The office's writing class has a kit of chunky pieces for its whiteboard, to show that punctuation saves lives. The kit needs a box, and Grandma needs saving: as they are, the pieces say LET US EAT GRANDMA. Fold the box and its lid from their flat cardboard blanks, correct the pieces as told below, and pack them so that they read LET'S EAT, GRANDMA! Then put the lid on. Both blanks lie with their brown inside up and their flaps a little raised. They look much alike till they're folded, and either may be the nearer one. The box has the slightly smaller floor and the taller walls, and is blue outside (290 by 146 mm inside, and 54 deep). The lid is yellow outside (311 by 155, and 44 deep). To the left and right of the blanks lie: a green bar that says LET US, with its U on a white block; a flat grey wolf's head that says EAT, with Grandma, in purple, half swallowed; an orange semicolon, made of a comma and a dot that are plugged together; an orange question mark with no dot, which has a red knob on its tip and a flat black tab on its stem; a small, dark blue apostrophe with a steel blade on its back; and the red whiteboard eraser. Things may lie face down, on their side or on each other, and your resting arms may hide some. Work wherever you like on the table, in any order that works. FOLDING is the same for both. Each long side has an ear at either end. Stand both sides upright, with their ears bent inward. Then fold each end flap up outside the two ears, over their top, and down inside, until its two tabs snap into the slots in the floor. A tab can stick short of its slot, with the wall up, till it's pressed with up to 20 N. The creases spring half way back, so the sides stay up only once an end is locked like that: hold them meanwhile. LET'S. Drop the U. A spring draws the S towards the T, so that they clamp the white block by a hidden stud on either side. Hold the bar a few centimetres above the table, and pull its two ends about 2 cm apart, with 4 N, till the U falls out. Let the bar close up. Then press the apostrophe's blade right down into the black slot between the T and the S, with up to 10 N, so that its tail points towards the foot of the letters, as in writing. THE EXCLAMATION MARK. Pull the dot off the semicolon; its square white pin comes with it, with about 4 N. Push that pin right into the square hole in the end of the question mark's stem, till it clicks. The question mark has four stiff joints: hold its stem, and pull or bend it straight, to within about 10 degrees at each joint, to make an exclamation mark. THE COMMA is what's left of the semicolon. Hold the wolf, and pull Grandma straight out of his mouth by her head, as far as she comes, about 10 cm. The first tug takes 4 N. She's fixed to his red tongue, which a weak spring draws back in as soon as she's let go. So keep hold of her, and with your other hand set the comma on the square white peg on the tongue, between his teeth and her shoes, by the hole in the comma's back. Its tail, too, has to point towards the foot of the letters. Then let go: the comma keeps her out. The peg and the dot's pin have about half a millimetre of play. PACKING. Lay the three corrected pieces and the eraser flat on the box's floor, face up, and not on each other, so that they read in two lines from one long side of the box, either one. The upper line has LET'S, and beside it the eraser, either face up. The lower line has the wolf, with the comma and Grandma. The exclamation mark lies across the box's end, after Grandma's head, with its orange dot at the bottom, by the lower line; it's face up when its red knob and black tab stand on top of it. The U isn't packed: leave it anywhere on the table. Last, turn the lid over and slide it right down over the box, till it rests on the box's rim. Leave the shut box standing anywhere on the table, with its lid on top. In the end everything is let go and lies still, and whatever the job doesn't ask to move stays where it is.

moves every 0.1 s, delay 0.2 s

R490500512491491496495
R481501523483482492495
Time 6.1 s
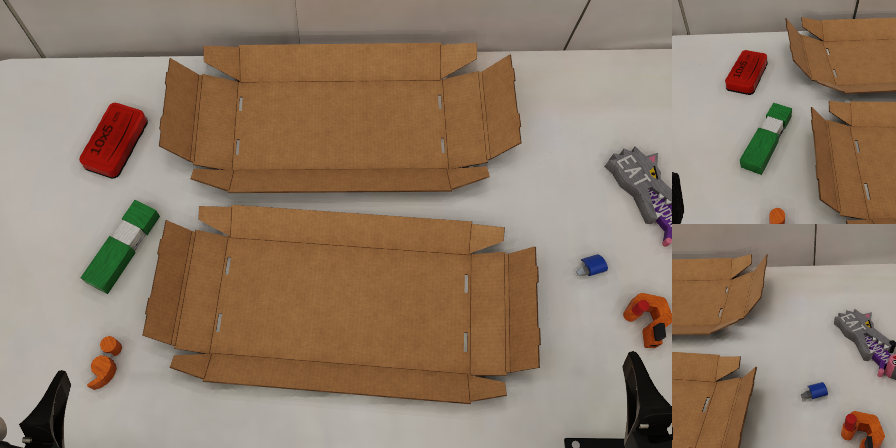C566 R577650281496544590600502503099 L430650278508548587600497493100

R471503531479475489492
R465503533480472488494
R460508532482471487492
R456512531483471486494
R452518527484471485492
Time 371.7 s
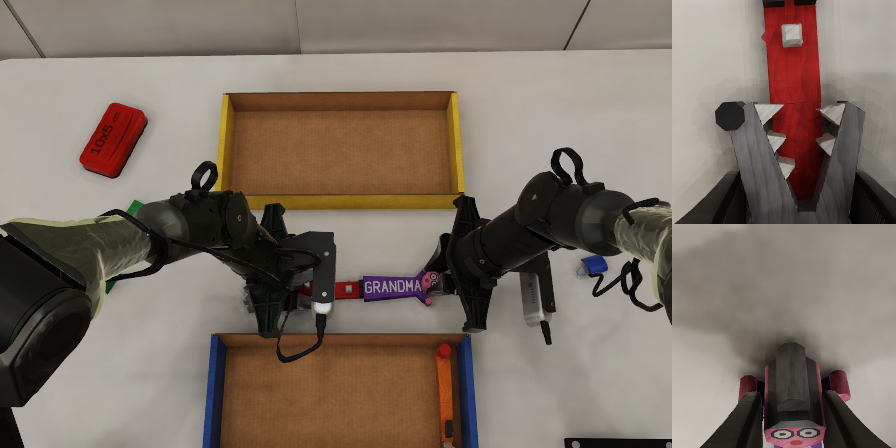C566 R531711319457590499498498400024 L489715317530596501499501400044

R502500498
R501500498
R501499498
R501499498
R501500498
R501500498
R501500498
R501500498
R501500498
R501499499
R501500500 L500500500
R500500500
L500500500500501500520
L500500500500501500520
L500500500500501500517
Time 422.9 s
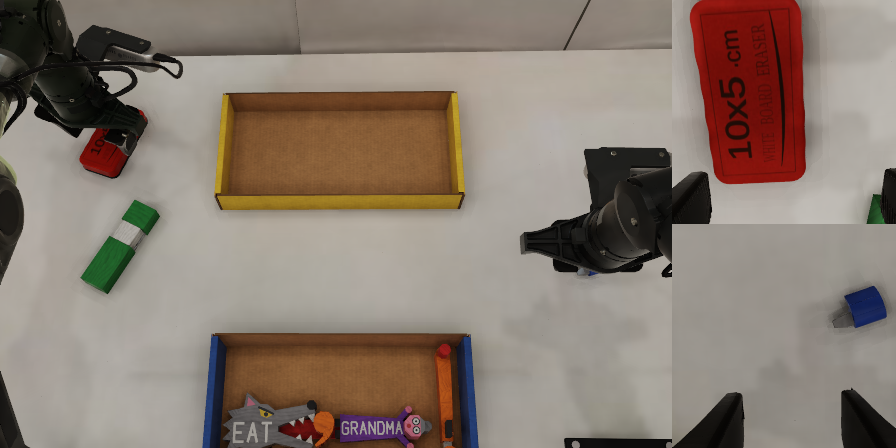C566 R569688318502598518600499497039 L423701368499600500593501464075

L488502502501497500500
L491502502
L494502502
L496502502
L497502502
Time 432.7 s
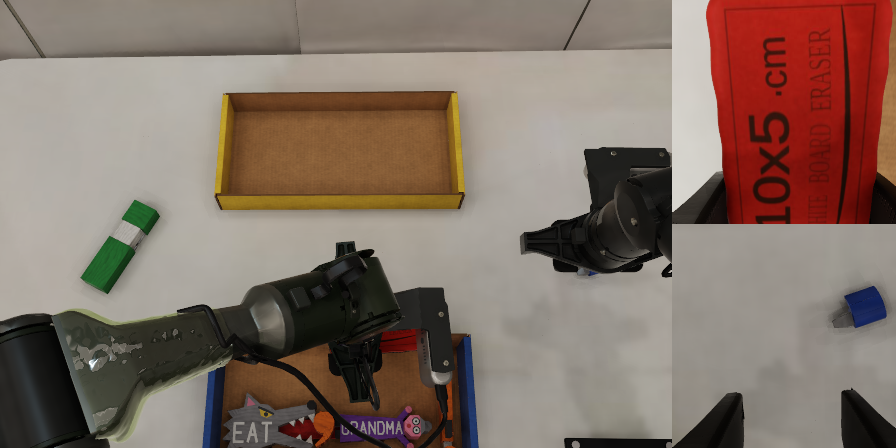C566 R569688318502598518600499497040 L506696297496599516505517402054

L504499489502503498490
L504498491501502498490
L504498492501502498490
L505499492
L505499491501502498490
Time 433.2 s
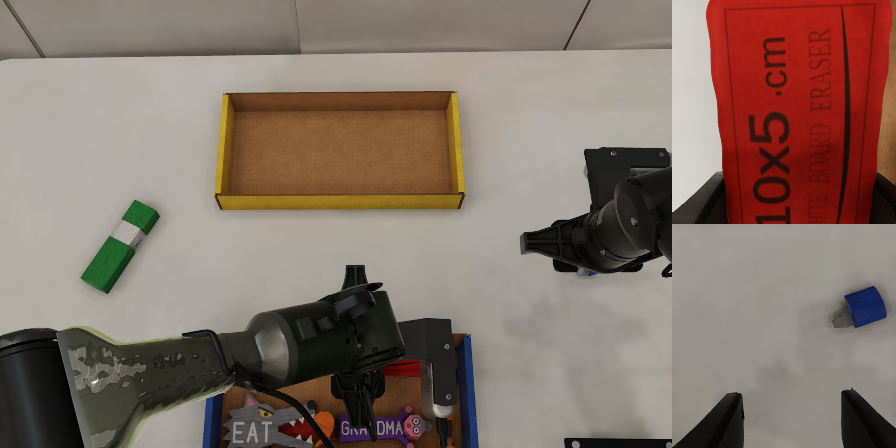C566 R569688318502598518600499497040 L507697293497598517501517401054

L504498493
L503497497
L502497499
L502497500
L502497500
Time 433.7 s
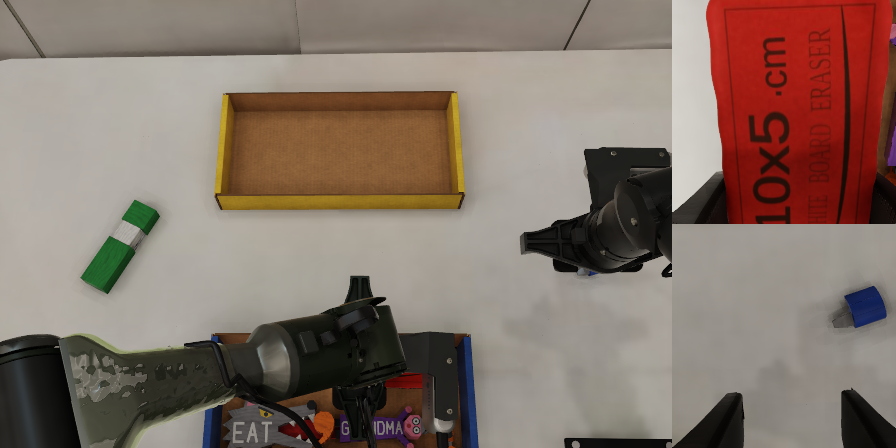C566 R569688318502598518600499497040 L508697291498598517499517401054

L502496500
L502496500
L502497500
L502498500
L502498500
L502498499
L502498500
L501498500
L501498500
L501498500
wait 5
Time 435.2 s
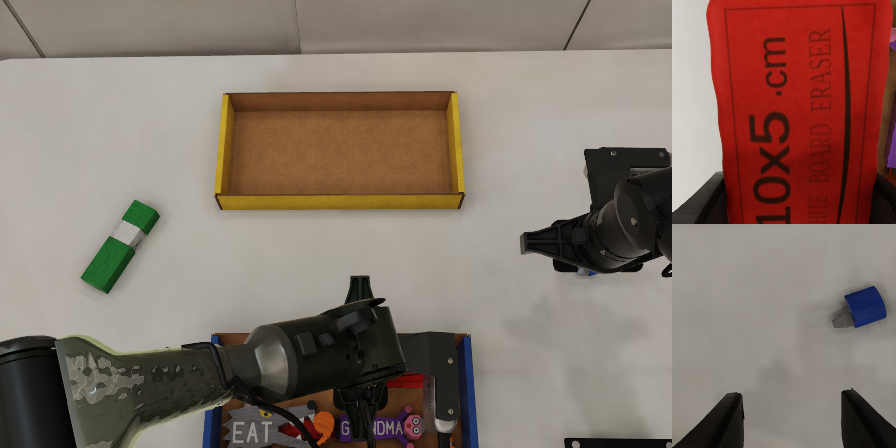C566 R569688318502598518600499497040 L508697290499598518499518402054

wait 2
L500510500
L500520500
L501527500
L500530500
L500524500
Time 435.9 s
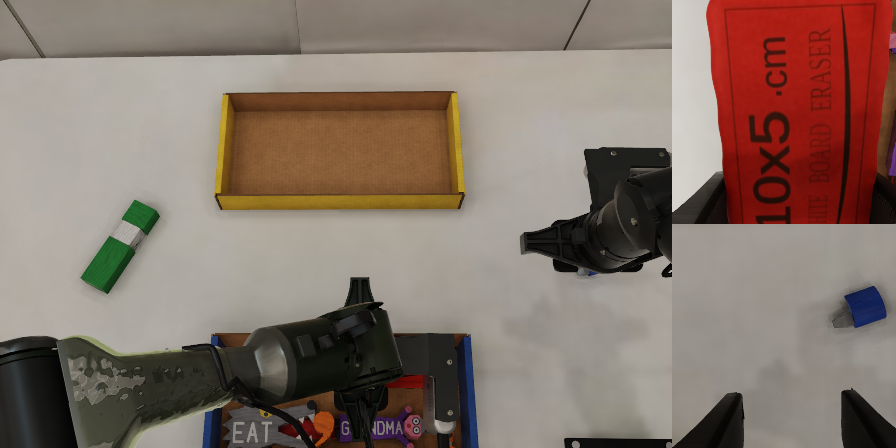C566 R569688318502598518600499497040 L508700291500598518499518402054

L500521500
L500518500
L499518500
L499516500
L499515500
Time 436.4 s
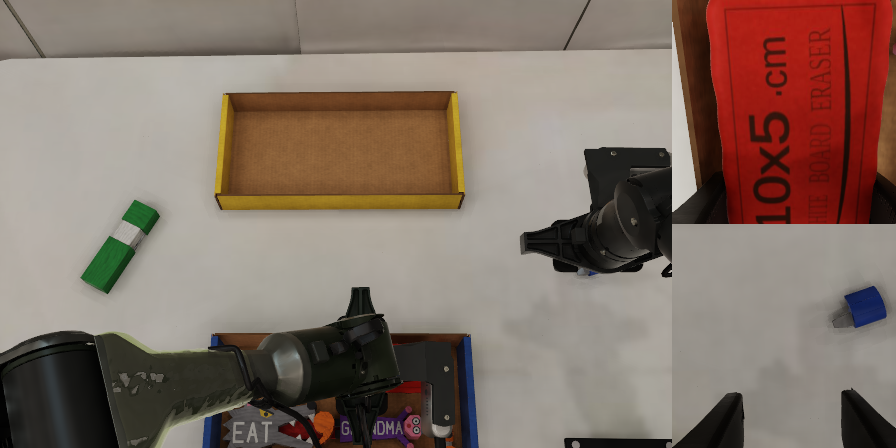C566 R569688318502598518600499497040 L509708291500598518499518402054

L499511500
L498511499
L498512499
L498512499
L498510500
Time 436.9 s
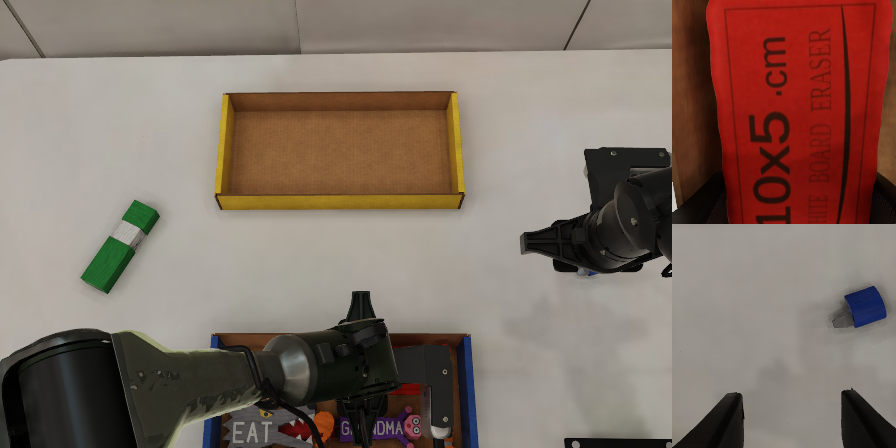C566 R569688318502598518600499497040 L509711291501598518499518402054

L498507500
L498506500
L498505499
L498505500
L498505500
L498505499
L498505500
L498505500
L498505500
L498505500
L498505499
L498504500
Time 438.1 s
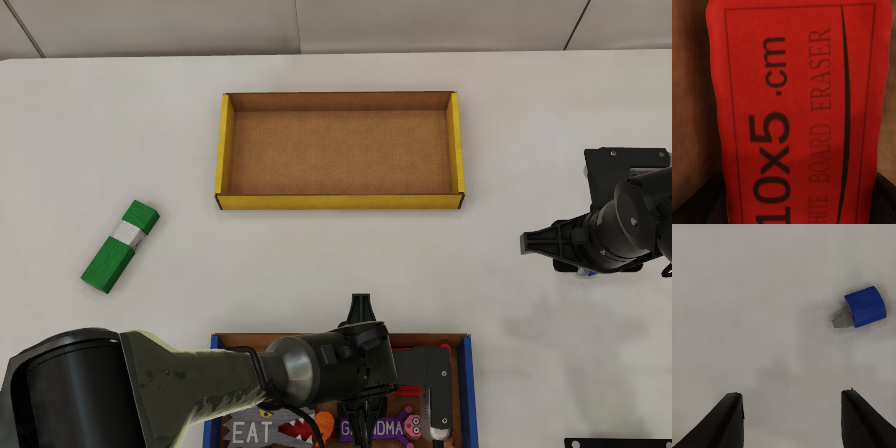C566 R569688318502598518600499497040 L509712290500598518499518402054

L499502500
hold
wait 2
L499501500500500501514
L499500500500500501510
L500500500500500500507
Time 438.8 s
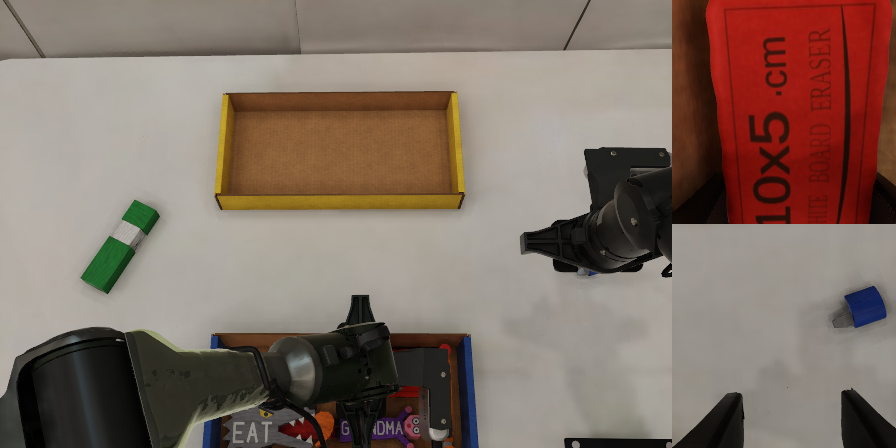C566 R569688318502598518600499497040 L508713290499598518499518402055

L499499500
hold
hold
L499482501
L499464501
L499450500
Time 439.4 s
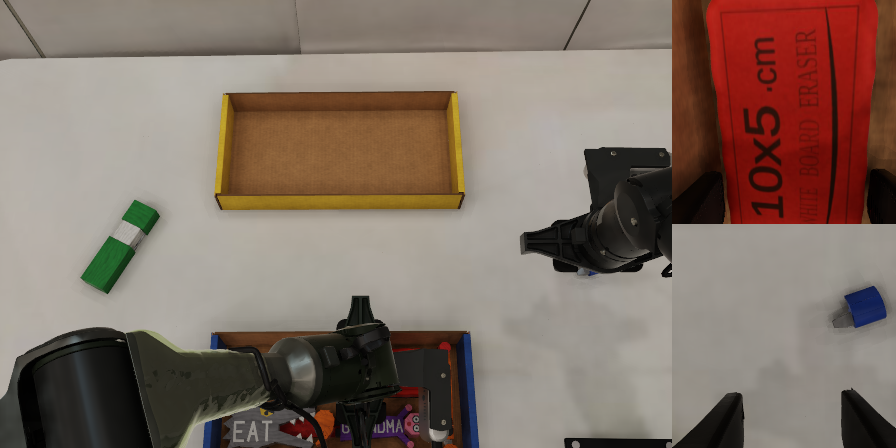C566 R569688318502598518600499497040 L508713290500598518499518402063

L500444500
L500461499
L500478498
L500492498
L501495498
